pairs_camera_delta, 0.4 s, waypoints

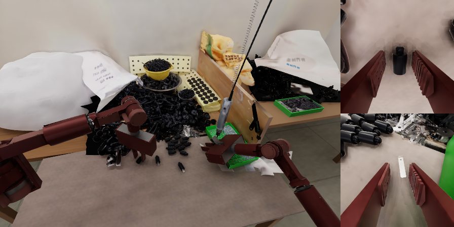R 173 162 787, -53 12 84, 74 -43 53, 24. L -137 196 732, 0 78 63, 90 27 -33, 33. Base. Camera 642, 0 -77 -64

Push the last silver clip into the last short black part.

R: position x=-1 y=-1 z=+2 grip=-24 | L: position x=+1 y=+3 z=+3 rotation rx=+0.5 ry=+0.2 rz=+0.2 grip=-22 | base forward=+0 left=+0 turn_left=+0.0
